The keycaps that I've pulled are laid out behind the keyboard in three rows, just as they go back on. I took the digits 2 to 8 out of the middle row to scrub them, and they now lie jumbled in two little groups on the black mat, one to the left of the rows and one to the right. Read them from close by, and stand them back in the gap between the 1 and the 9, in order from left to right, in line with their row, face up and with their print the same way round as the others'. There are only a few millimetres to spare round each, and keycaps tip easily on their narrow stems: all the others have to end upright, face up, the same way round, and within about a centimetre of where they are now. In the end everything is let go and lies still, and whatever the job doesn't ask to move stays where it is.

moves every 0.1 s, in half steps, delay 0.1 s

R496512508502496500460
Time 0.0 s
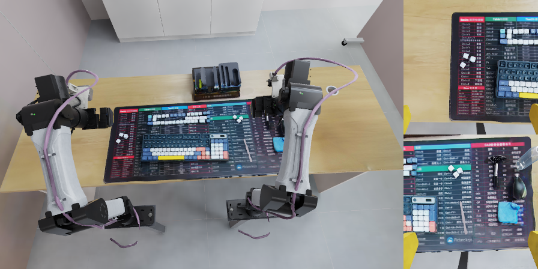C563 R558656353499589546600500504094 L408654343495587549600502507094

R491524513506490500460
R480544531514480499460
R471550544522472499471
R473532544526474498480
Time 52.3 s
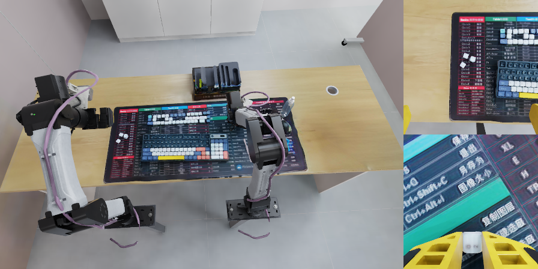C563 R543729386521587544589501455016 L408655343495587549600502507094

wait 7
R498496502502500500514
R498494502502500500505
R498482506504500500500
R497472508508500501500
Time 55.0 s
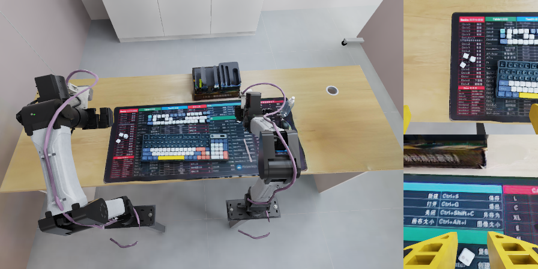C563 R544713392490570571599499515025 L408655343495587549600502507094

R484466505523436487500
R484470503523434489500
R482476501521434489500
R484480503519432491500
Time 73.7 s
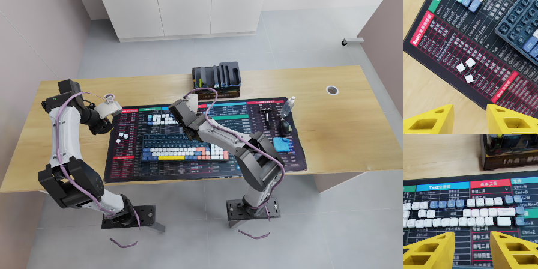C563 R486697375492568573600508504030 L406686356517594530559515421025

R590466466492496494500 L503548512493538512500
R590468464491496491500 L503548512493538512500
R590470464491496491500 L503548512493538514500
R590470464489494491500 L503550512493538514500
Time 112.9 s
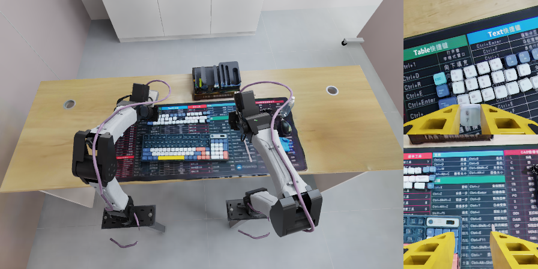C563 R534683360497581559600500505030 L444711385510587549598499483015

L580482533499474492500
L580482533499474492500
L578496529496474496500
L574510527494476498500
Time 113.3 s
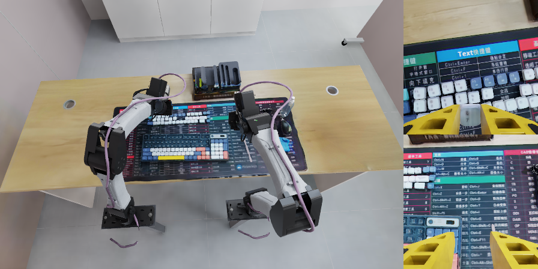C563 R534683360497581559600500505030 L458710391509587549600494492015

L567522524492476499500
L543516513492482501500
L520520501492486503500
L504520494492490505500
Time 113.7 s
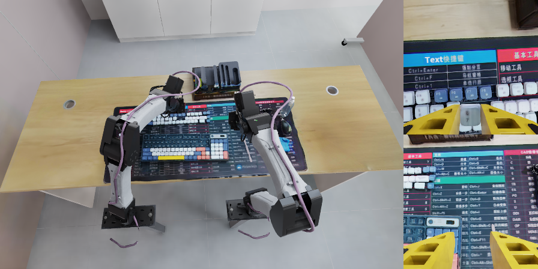C563 R534683360497581559600500505030 L469715394506589545600493501015

L502524494494492506500
L504524496494494506500
L506520498496496506500
L506510500
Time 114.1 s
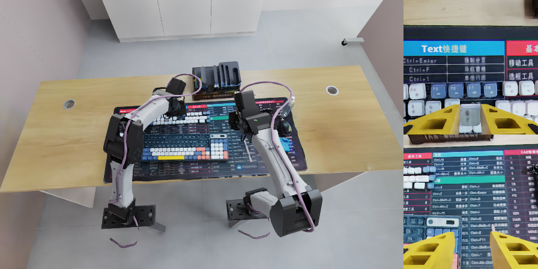C563 R534683360497581559600500505030 L468720393503592540600494506015

L508504501500500504500
L506502500500500504500
L504504498500500506500
L504510496498502506500
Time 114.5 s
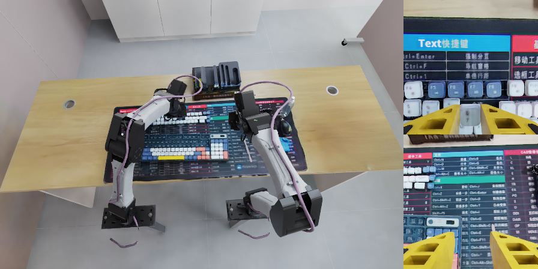C563 R534683360497581559600500505030 L468723392502592538600495506015

L504506496498502506500
L504502496
L504498498
L506496500
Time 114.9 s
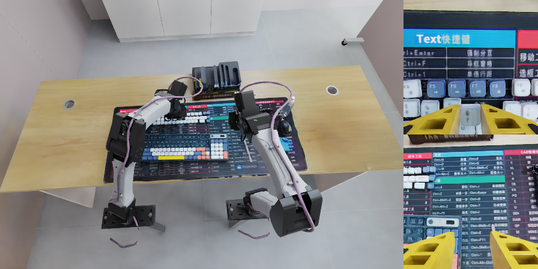C563 R534683360497581559600500505030 L468724391501593537600496507015

L506496500
L506496500
L506494500
L504494502
L500496502
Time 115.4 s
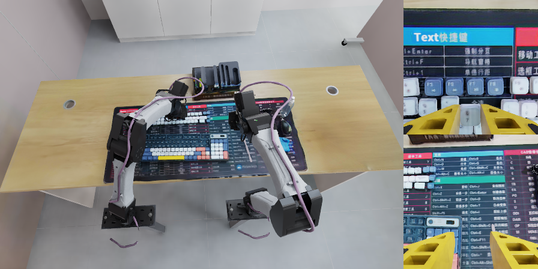C563 R534683360497581559600500505030 L469724391500593537600497506015

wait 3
L498506500
L498512498498500500500
L498516498
L498520496496500502500
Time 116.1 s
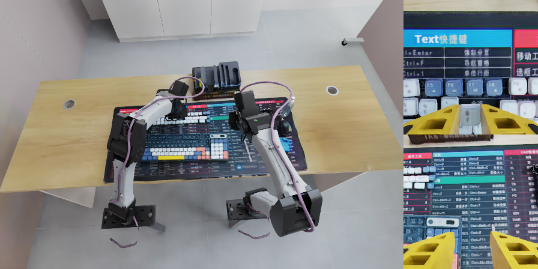C563 R534683360497581559600500505030 L469724391500593537600498506015

L498524496
L500522496496500502500
L500516498
L500510498
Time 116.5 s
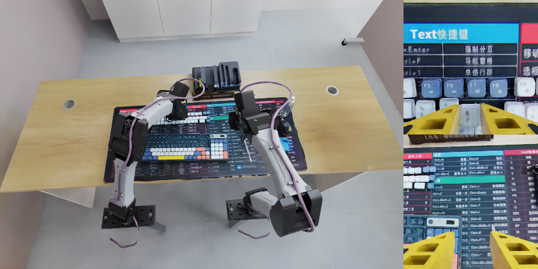C563 R534683360497581559600500505030 L468727391499594535600499506015

hold
hold
hold
L502498502500500500514
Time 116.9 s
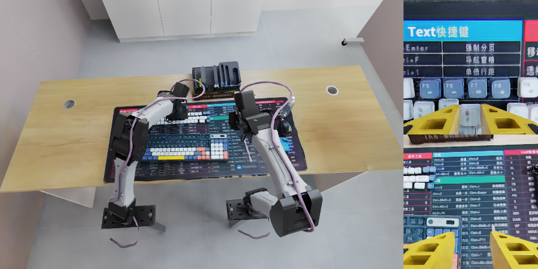C563 R534683360497581559600500505030 L468728391498594534600500506015

L502496502500500498505
L502484504504500498500
L502474504506500496495
L504456506510500495500
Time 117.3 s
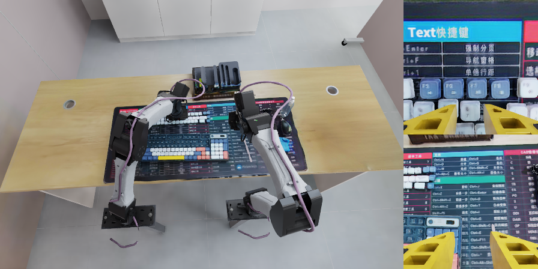C563 R534683360497581559600500505030 L468728391498594535600499506020

L505438510514500493500
L487406509525502492505
L471376510533506488505
L444386502537510490500
L424412503534512494500
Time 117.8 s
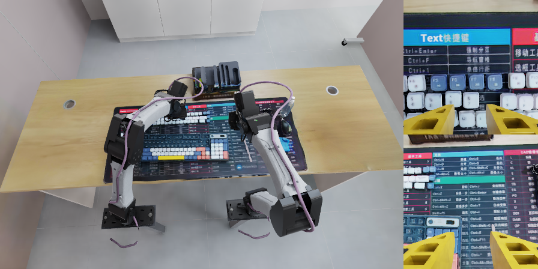C563 R534683360497581559600500505030 L467719390501591541600497504024

L410448500530514498500
L438472502522514499500
L444474500522518499500
L444462502526520498500
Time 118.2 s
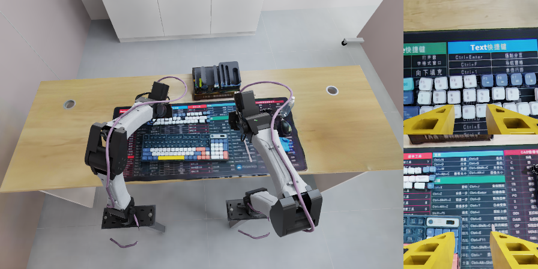C563 R534683360497581559600500505030 L453714389501587550600498502024

L430456496528522498500
L442452502526516498500
L446454505528518500500
L446462501526520502500
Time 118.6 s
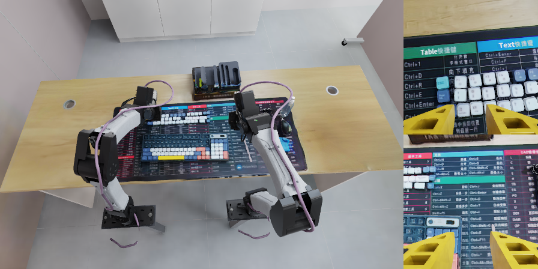C563 R534683360497581559600500505030 L441713387502583555600500497024

L433468490526522504500
L444466494522518501500
L444464496524518504500
L446464495524522504500
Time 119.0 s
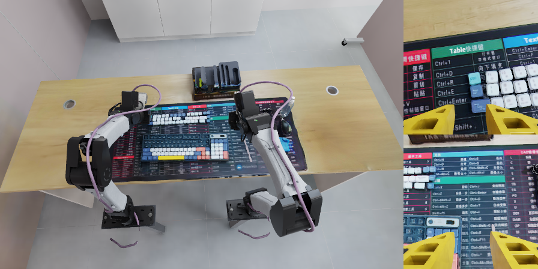C563 R534683360497581559600500505030 L430713385503580560600503492024

L435470484524522506500
L447470489520518503500
L448468491522520505500
L448470491522524505500
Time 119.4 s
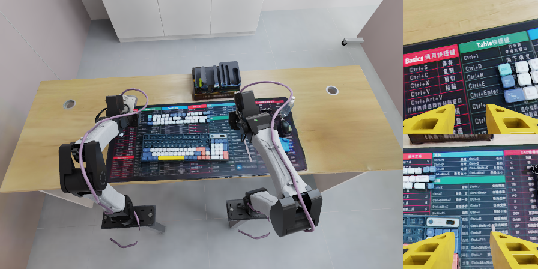C563 R534683360497581559600500505030 L418712382503578563599506488024

L437474482522524507500
L449472487520520505500
L457484487516522505500
L459496485514524503500
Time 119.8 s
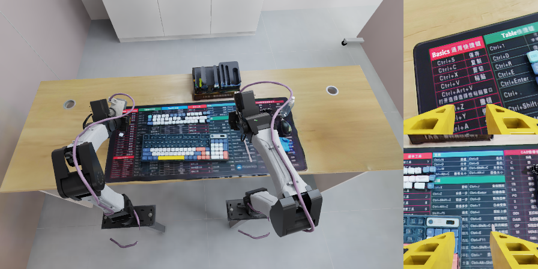C563 R534683360497581559600500505030 L407713379504576565598510483024

L451508479510524503500
L461510482508518501500
L489526481500518496500
L511536481496516494500
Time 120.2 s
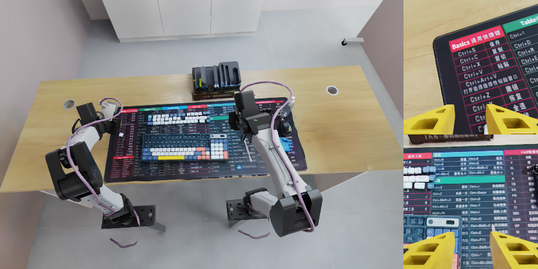C563 R534683360497581559600500505030 L397714376505575566597512479024

L517540477495514492500
L517540477493512490500
L513532479495510490500
L511524483497508492500
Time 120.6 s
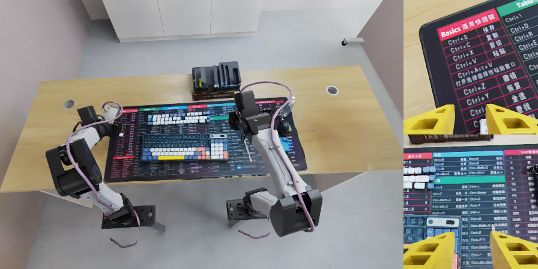C563 R534683360497581559600500505030 L398719374509578562596510474024

L511520481497506492500
L515520481497506492500
L515522479497506490500
L515524479495504490500
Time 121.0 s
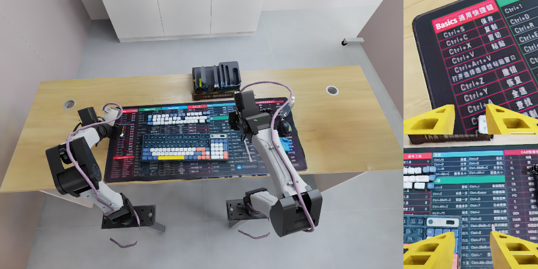C563 R534683360497581559600500505030 L398722373510579560596508473024

L515522479497504490500
L513514483499504492500
L513510485499504492500
L511506491501504492500
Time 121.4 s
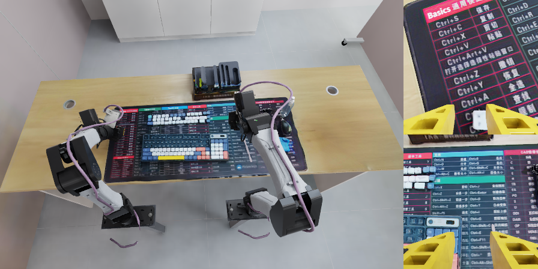C563 R534683360497581559600500505030 L399724371511581558596506473024

L511504491501504492500
L511504491503504492500
L510504493503504492500
L508502493502504494500
L506498498
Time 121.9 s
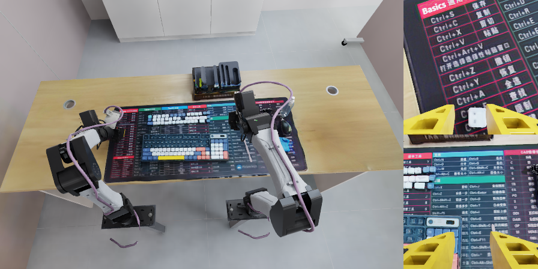C563 R534683360497581559600500505030 L400725370513581558596504472024

L502496500
L500496502
L498496502
L498494504
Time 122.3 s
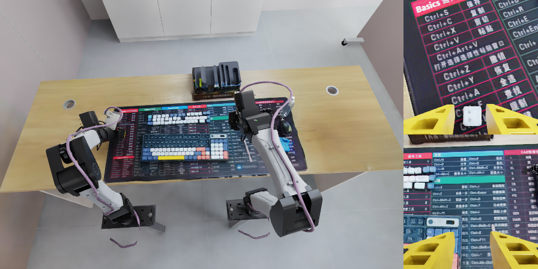C563 R534683360497581559600500505030 L401725369516580558596502471024

L498496504
L498496502
L500496502
hold
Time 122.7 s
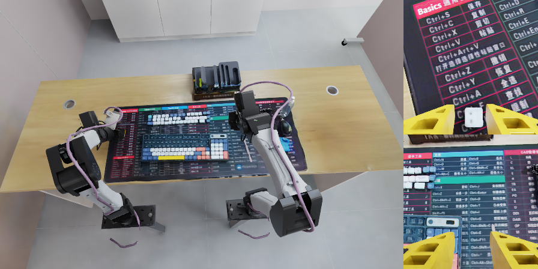C563 R534683360497581559600500505030 L401725370515580558596503471024

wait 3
L500506498498500500500
L500512496496500498500
L500516496
L500522494492500497500
L503528492492500497500
L503534492490500495500
L503534492490500495500
L503528492492500497500
L500520494494500498500
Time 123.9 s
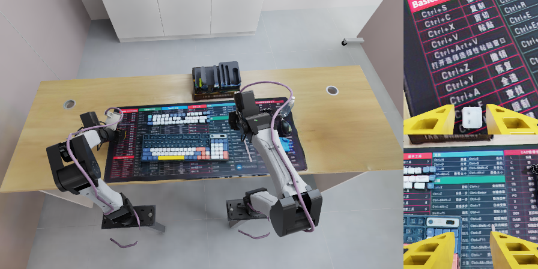C563 R534683360497581559600500505030 L401727369516581557596501471024

L500516494
L500516494494500498500
L500516494494500498500
L500516496
L500512496
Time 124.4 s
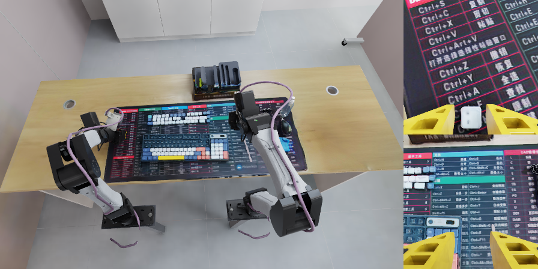C563 R534683360497581559600500505030 L401728369517581556596501471024

L500504498
hold
hold
hold
hold
